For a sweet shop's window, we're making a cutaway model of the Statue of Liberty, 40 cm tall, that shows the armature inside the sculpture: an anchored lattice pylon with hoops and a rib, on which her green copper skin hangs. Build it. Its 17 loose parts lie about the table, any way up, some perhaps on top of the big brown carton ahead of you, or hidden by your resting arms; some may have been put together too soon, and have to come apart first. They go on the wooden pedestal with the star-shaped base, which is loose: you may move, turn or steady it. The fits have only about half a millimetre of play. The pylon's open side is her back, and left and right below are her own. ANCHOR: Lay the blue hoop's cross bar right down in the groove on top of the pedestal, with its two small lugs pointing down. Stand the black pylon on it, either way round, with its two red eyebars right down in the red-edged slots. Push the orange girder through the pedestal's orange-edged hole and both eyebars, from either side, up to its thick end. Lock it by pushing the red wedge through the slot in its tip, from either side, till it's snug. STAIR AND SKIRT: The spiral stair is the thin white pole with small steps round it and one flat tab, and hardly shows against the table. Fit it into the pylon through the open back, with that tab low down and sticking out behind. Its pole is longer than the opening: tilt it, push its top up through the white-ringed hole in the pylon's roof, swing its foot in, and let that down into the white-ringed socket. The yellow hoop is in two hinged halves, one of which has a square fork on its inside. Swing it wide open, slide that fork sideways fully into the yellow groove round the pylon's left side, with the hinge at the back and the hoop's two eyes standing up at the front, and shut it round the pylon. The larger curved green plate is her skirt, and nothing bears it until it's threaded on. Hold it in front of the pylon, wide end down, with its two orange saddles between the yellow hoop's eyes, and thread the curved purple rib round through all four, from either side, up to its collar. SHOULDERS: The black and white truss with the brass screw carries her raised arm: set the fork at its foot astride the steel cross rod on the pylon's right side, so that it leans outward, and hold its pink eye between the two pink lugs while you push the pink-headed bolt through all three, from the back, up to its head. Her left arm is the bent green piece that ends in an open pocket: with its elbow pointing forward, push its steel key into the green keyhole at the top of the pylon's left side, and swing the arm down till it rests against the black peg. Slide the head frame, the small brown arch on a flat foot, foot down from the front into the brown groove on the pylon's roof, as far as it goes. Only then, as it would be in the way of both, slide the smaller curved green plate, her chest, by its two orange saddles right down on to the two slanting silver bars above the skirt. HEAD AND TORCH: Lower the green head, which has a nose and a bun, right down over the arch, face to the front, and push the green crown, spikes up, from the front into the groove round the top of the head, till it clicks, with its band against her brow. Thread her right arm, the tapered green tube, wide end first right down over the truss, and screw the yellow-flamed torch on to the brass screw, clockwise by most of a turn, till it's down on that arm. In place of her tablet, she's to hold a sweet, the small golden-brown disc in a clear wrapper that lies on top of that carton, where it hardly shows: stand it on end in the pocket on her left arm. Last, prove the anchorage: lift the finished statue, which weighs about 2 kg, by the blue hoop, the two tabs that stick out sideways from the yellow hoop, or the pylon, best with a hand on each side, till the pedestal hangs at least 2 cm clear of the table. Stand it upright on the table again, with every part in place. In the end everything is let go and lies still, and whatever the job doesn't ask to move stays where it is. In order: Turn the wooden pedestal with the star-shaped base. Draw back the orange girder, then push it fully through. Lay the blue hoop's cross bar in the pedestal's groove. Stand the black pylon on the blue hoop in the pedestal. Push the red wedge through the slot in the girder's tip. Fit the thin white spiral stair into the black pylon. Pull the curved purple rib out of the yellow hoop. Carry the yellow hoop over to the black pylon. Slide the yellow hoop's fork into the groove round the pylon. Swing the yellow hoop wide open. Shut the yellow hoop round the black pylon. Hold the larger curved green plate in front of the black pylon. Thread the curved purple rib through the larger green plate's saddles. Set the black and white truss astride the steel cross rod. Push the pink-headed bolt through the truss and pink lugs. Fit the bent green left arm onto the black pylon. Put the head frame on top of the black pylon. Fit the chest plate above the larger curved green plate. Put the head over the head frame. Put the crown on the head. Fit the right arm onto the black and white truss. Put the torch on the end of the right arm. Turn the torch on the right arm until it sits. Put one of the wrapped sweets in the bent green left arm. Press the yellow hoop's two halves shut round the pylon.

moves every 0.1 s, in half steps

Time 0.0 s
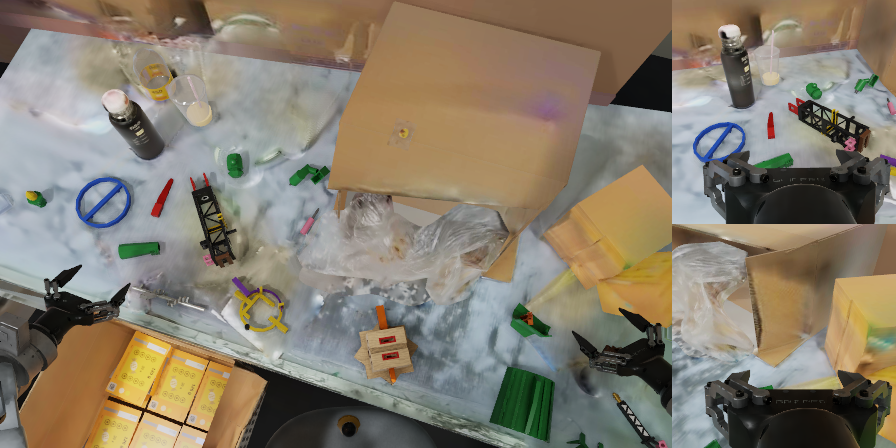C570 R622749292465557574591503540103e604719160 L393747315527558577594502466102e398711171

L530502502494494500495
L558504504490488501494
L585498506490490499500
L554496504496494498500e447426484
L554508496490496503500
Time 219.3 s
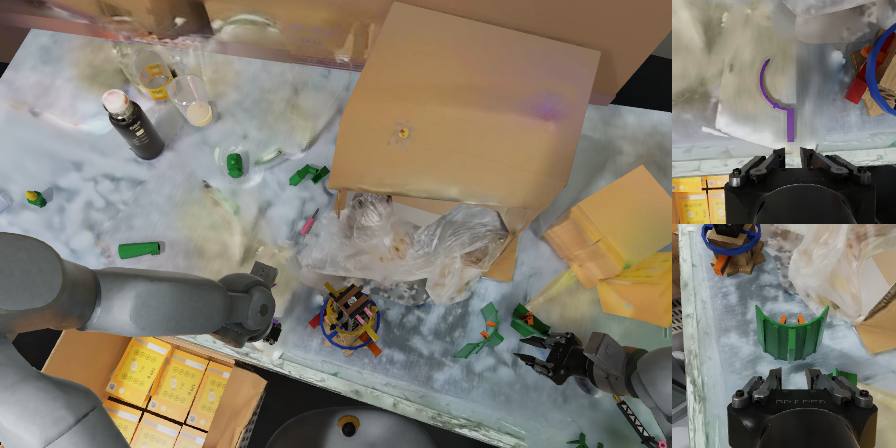C570 R589765280457586528555500584028e643679175 L465775288499600500593500464018e413625276

R465526519
R475524516
R481524511
R485522509e516482533
R490516507500502500500e516476527
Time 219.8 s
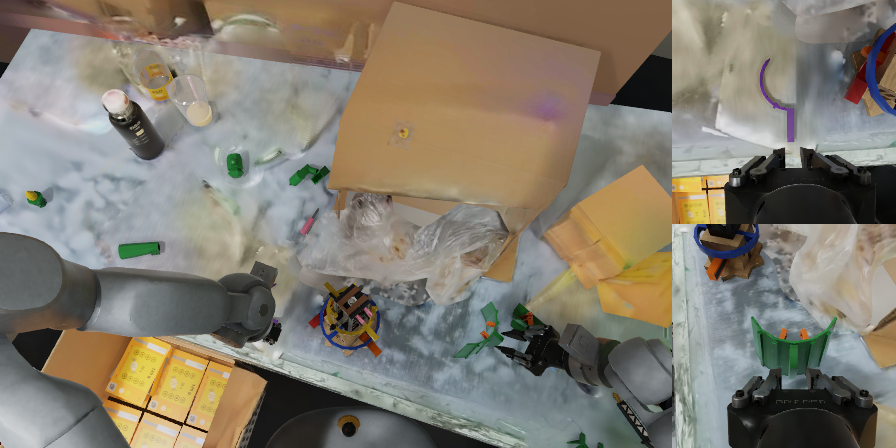C570 R583770284457586528555500584028e647678184 L465775288499600500593500464018e413625276

R494514502
R494514500
R494510502
R496508504
R494508504e510482523
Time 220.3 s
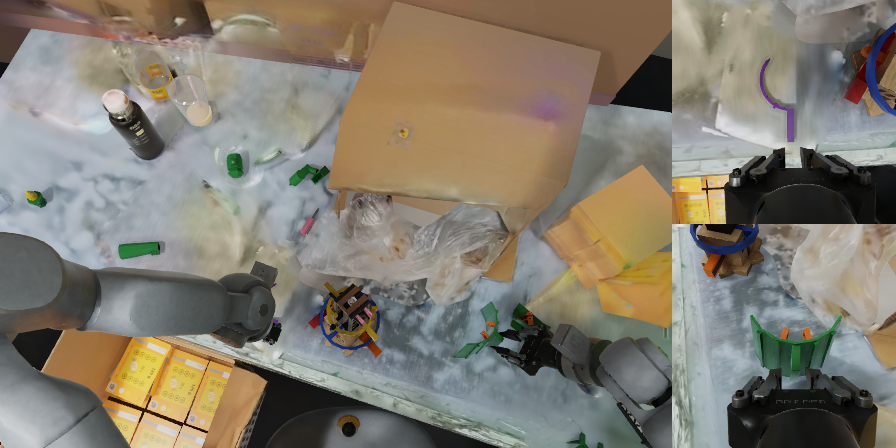C570 R582773285458586528555500583028e649676188 L465775288499600500593500464018e413625276

R494510506e512478527
R498510500
R500506498498500502471
R500500502500500502471
R500500502500500500482
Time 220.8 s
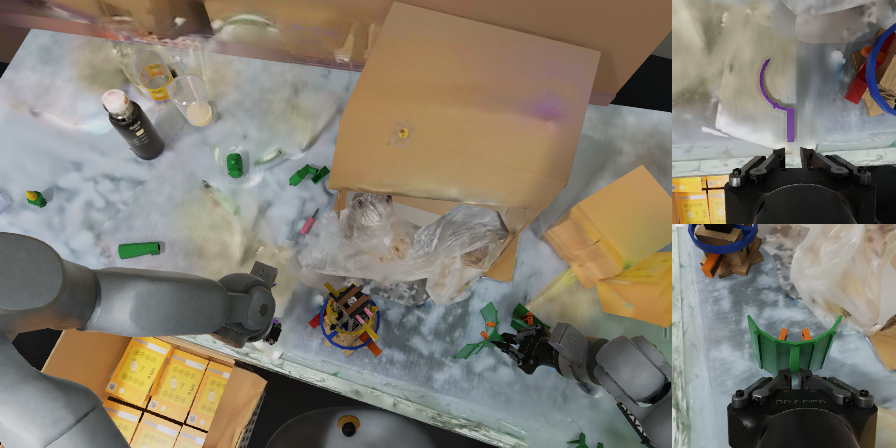C570 R581775285457586528555500584009e650673191 L465775288499600500593500464018e413625276

R500500502500500500492
R500500502500500500492
R500500500500502500492
hold
hold
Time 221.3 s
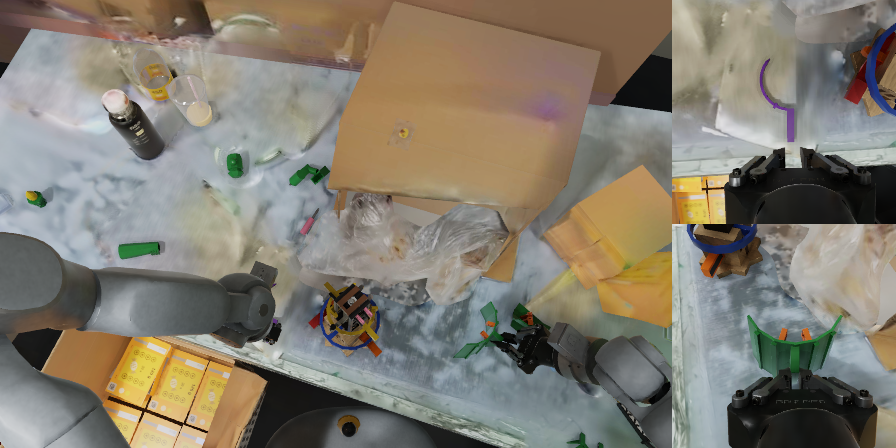C570 R581775285458586528555500583009e650673191 L465775288499600500593500464018e413625277

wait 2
L505526512
L507546520
L505544520
L505534516
L505532512
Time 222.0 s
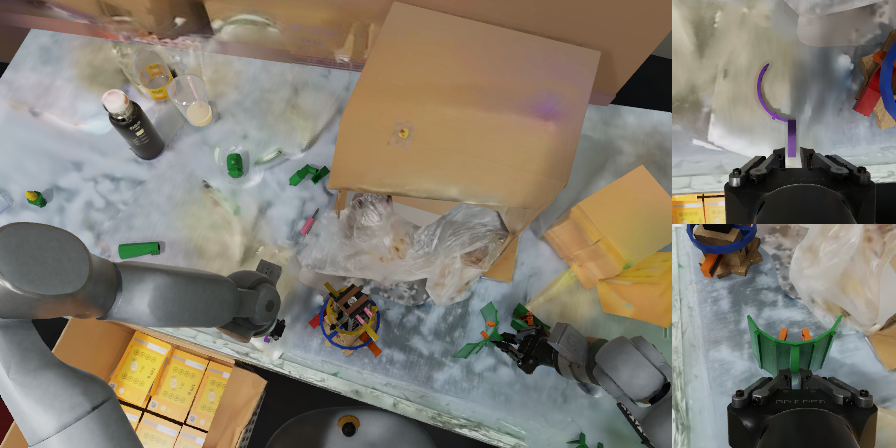C570 R581775285458586528555500583009e650673191 L466784291499600500593500464018e416632281

L505528508
L502520506498502500500
L502516504e494520504
L500516502e492520503
L500516500
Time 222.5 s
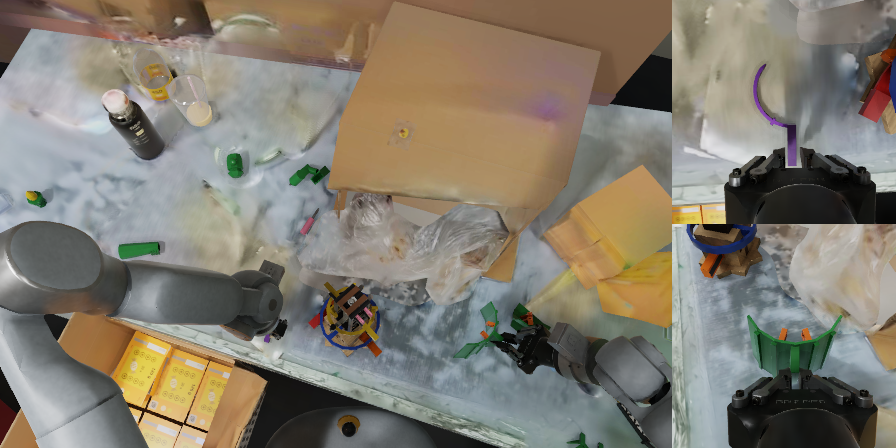C570 R581775285458586528555500583009e650673191 L466789291499600499593500464018e417636283

L500514502
L502514502
L502512500
L502508500502500500482
L502506502502500500482
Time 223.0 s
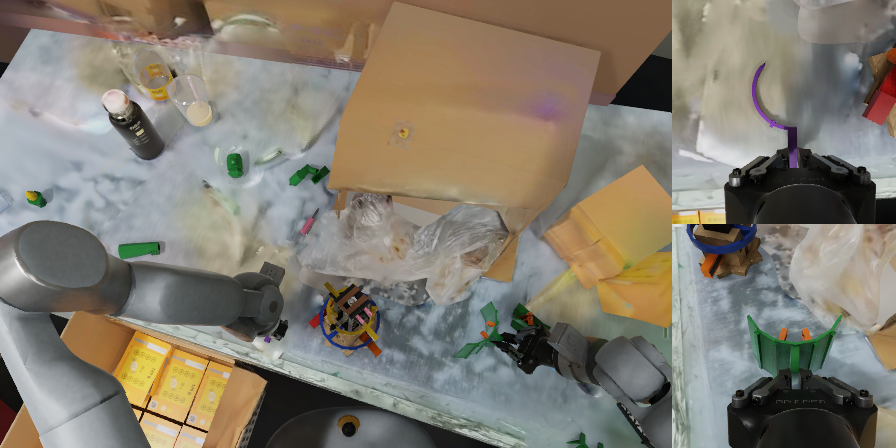C570 R581775285458586528555500583009e650673191 L466791292500600499593500464011e417639284

L500504500500502500490
L500504500500502500491e494508498
L500504498500500500491e494508498
hold
hold
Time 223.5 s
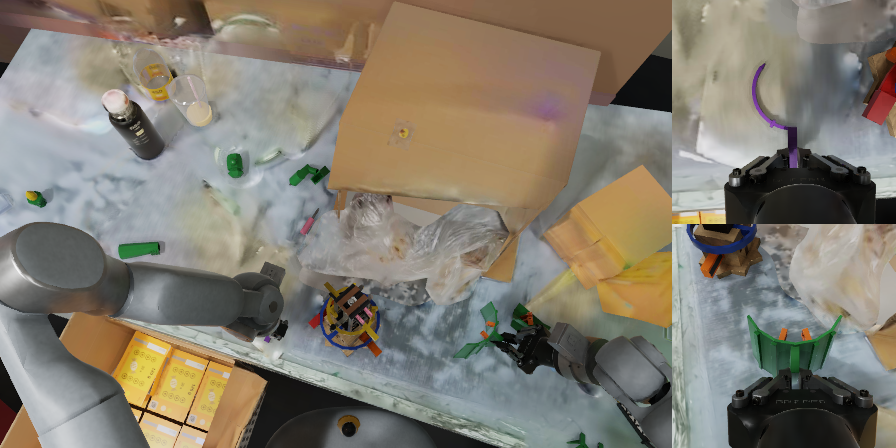C570 R581775285458586528555500583009e650673191 L466791292500600499593500463011e416639284

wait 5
R502478498 L500502500
R504458496 L500500500
R492442501502488500492
R480438499502478500492e507480512
R470442502502470500491
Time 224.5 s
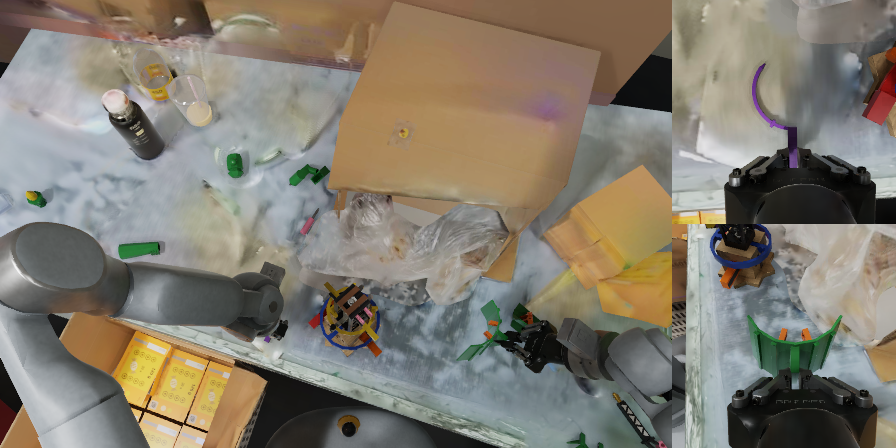C570 R579763284455586523547501588009e650672190 L466791292500600499593500463011e416639284

R464450499502466500491
R462454501502462498492
R460454503502462498491
R458454505504462500491
R458456505502462500492
